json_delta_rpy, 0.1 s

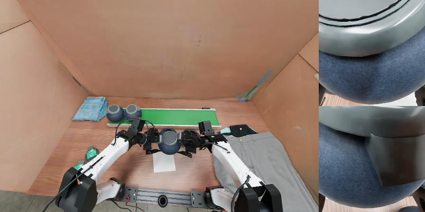R 246 -84 162, 16 73 -66, 99 -10 13, 94. L 246 40 166, 15 -75 -65, -99 -8 -14, 94. Camera -46 13 850, 64 5 -76, 6 -100 -1

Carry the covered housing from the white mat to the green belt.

{"right": {"position": {"x": 12.3, "y": -3.9, "z": 0.2}, "rotation": {"roll": 0.1, "pitch": 0.1, "yaw": -0.2}, "grip": 0.99}, "left": {"position": {"x": 12.0, "y": -4.9, "z": 0.3}}}
